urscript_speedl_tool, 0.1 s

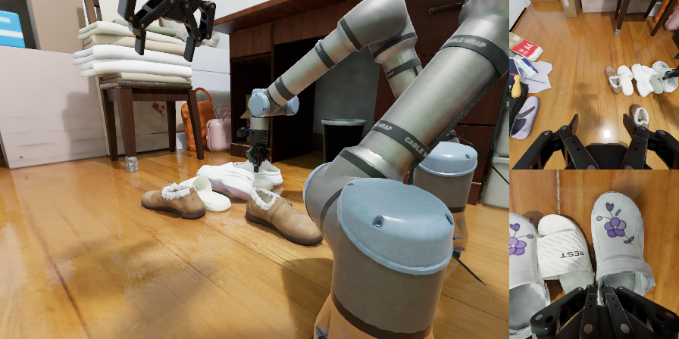R 10 276 1029, -5 100 -4, 66 7 75, 9. L -156 -75 473, -35 88 31, 68 1 73, 88. Camera 339, 0 26 97, 100 0 0

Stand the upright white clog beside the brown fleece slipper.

speedl(in_tool([0.002, -0.012, -0.156, 0.00, 0.00, 0.00]), a=5) # right
rq_move(255) # right
speedl(in_tool([0.000, 0.000, 0.000, 0.00, 0.00, 0.00]), a=5) # left
rq_move(0) # left
